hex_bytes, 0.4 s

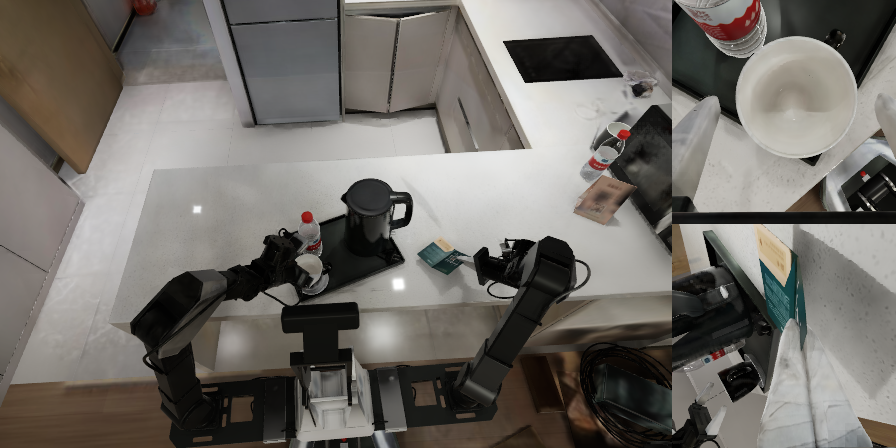R 356 954 478, -58 56 59, 32 83 -46, 1. L -115 884 428, 40 76 52, 79 0 -61, 100. Camera 1022, -2 84 54, 100 2 0

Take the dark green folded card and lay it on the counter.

81687A8838017F9800FFF800800800800800800000
